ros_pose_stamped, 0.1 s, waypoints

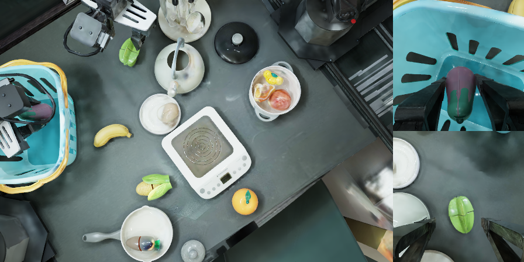R 207 -34 97, -11 25 -96, 89 45 2, 58. L 184 215 77, 6 -53 -85, -98 11 -14, 37. Camera -125 3 703, 11 -8 -99, -58 -82 0
right_pose: {position: {x: 0.2073, y: -0.0335, z: 0.0967}, orientation: {x: -0.516, y: -0.845, z: -0.080, w: 0.115}}
right_gripper: {position: 0.0583}
left_pose: {position: {x: 0.1841, y: 0.2146, z: 0.0767}, orientation: {x: 0.626, y: -0.729, z: 0.228, w: 0.156}}
left_gripper: {position: 0.0371}

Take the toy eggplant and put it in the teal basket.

right_pose: {position: {x: 0.2126, y: -0.0310, z: 0.0942}, orientation: {x: -0.503, y: -0.853, z: -0.068, w: 0.119}}
right_gripper: {position: 0.0585}
left_pose: {position: {x: 0.1780, y: 0.2169, z: 0.0604}, orientation: {x: 0.626, y: -0.731, z: 0.218, w: 0.159}}
left_gripper: {position: 0.0000}
